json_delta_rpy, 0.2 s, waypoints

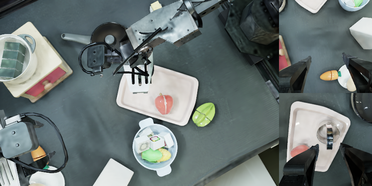R 34 -77 91, 0 1 -100, 89 -46 -1, 37. L -21 193 178, -4 -53 -85, -100 8 0, 59. Camera -113 7 723, 15 -8 -98, -48 -88 0

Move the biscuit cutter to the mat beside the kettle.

{"right": {"position": {"x": 1.8, "y": -1.0, "z": -18.0}, "rotation": {"roll": -1.6, "pitch": 0.3, "yaw": -0.1}, "grip": 0.00}, "left": {"rotation": {"roll": -0.2, "pitch": 0.1, "yaw": 0.0}}}
